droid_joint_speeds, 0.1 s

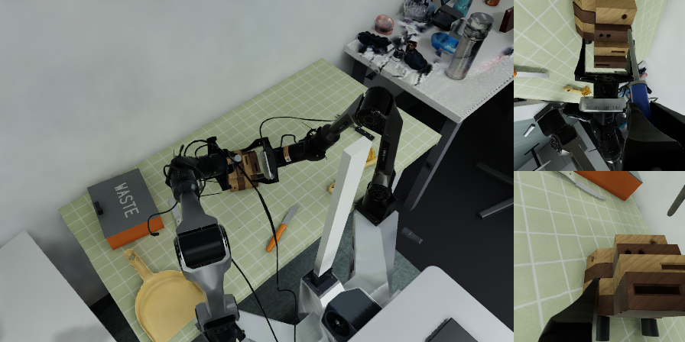R joints 27 98 -30 -25 -34 -30, 330 -72 93, 63 57 -52, 76 -31 57, 92. L joints -23 87 -62 -63 52 -43, 287 20 234, 15 -81 -56, 77 -26 58, 16. Camera -321 443 1147, 47 -39 -79, -64 -77 0

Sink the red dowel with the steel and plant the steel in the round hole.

[0.00, 0.00, 0.00, 0.00, 0.00, -0.01, 0.07, 0.01, 0.10, -0.01, -0.07, -0.02, 0.09, 1.00]
